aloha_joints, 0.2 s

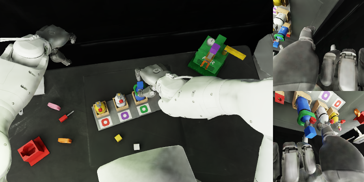R joints 136 -12 -65 104 -31 -30 -20, 485 -48 159, 7 25 -97, -99 16 -3, 39, tips -55 -70 201, -51 -118 200, -27 -76 100, -7 -79 93, 14 -82 85. L joints 119 -28 -48 57 -72 4 16, 642 190 217, 11 -5 -99, 96 -27 12, 66, tips -54 58 198, -53 136 199, -26 77 98, -6 78 94, 16 80 88. Camera 170 25 1028, 32 -6 -94, -18 -98 0
[2.083, -0.483, -0.836, 0.997, -1.260, 0.069, 0.273, 0.68, -0.054, 0.058, 0.198, -0.053, 0.136, 0.199, -0.026, 0.077, 0.098, -0.006, 0.078, 0.094, 0.016, 0.080, 0.088, 2.366, -0.206, -1.141, 1.820, -0.536, -0.521, -0.347, 0.41, -0.055, -0.070, 0.201, -0.051, -0.118, 0.200, -0.027, -0.076, 0.100, -0.007, -0.079, 0.093, 0.014, -0.082, 0.085]

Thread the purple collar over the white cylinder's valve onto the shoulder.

[2.083, -0.483, -0.836, 0.997, -1.260, 0.069, 0.273, 0.71, -0.054, 0.058, 0.198, -0.053, 0.135, 0.199, -0.026, 0.077, 0.099, -0.006, 0.078, 0.094, 0.016, 0.080, 0.088, 2.378, -0.212, -1.142, 1.826, -0.537, -0.515, -0.347, 0.44, -0.055, -0.071, 0.201, -0.051, -0.117, 0.200, -0.027, -0.076, 0.100, -0.007, -0.079, 0.093, 0.014, -0.082, 0.085]
